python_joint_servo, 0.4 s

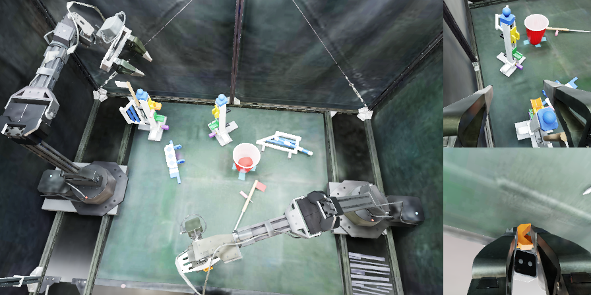R joints 21 50 -47 4 84 84, -221 52 53, -9 -4 -100, 44 -90 -1, 15. L joints 89 0 0 123 -99 -83, 327 291 340, -17 -83 -53, -98 20 0, 60. Camera -229 14 984, 42 2 -91, 8 -100 1
right.servo_j([0.366, 0.869, -0.820, 0.066, 1.474, 1.473])
right.gripper.move(0.015)
left.servo_j([1.552, 0.001, -0.002, 2.139, -1.734, -1.453])
left.gripper.move(0.060)

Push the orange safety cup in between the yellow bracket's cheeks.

right.servo_j([0.351, 0.874, -0.910, 0.008, 1.568, 1.439])
right.gripper.move(0.000)
left.gripper.move(0.061)
